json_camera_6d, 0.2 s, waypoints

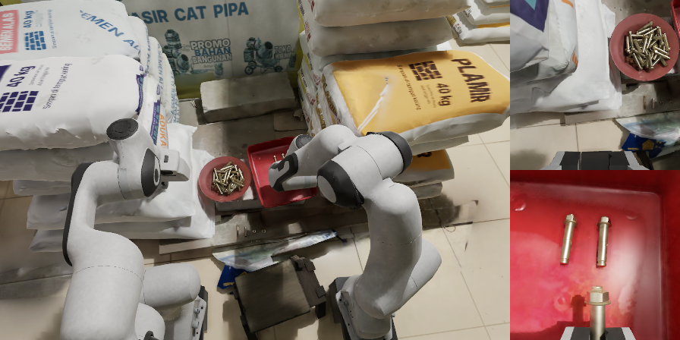R 150 -6 1315, -6 30 95, 94 -30 16, 9. L -286 36 942, 2 45 89, 100 -2 -1, 17. Camera 1302, -2 -50 -87
{"right": {"position": [0.150, -0.006, 1.315], "rotation": [-0.330, -0.906, 0.264, 0.942, -0.297, 0.157], "gripper": 0.009}, "left": {"position": [-0.286, 0.036, 0.942], "rotation": [-0.018, -0.892, 0.453, 1.000, -0.023, -0.006], "gripper": 0.017}}

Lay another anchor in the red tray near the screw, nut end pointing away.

{"right": {"position": [0.155, 0.017, 1.346], "rotation": [-0.239, -0.934, 0.265, 0.970, -0.216, 0.111], "gripper": 0.005}, "left": {"position": [-0.286, 0.037, 0.941], "rotation": [-0.014, -0.892, 0.452, 1.000, -0.023, -0.014], "gripper": 0.018}}
